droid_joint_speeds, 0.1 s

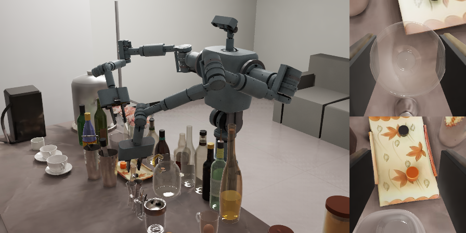R joints -9 41 11 -91 110 65 -46, 522 -228 251, 9 61 -79, 99 -15 0, 47. L joints -24 98 -132 63 13 51 69, 595 43 122, -8 -43 -90, -98 20 0, 41. Camera 1333 1480 958, -52 -78 -34, -83 56 0

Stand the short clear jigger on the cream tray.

[0.00, 0.00, 0.00, 0.00, 0.00, 0.00, 0.00, 0.48, -0.25, 0.52, -0.01, -0.03, 0.01, 0.13, -0.45, 0.68]
